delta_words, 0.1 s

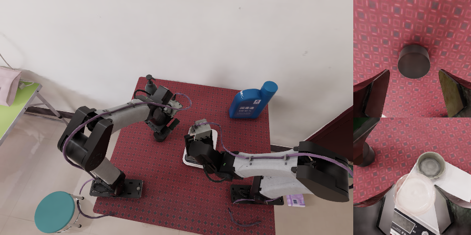R 74 775 336, -28 43 86, 95 0 30, 55. L -74 807 392, 21 95 21, 71 0 -70, 77. Camera 864, 0 87 49, 100 0 0

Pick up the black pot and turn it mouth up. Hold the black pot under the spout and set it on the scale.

R left 1 down 15 tipaway 0 close 15 L down 13 tipaway 0 close 1
